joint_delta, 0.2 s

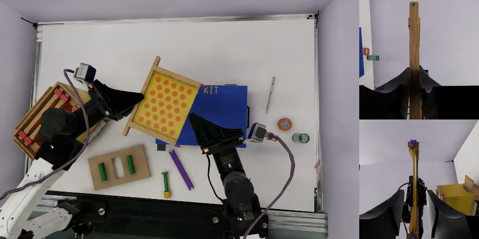R joints 15 60 48 10 -7 93, 356 -159 335, 93 36 -4, -6 4 -100, 35. L joints -26 95 76 16 26 -90, 411 -12 340, 61 -79 -7, 7 -4 100, 14. Camera 327 -194 896, 5 13 -99, 4 -99 -13

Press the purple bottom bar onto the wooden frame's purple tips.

R500496500496500499499 L503500501500503500486
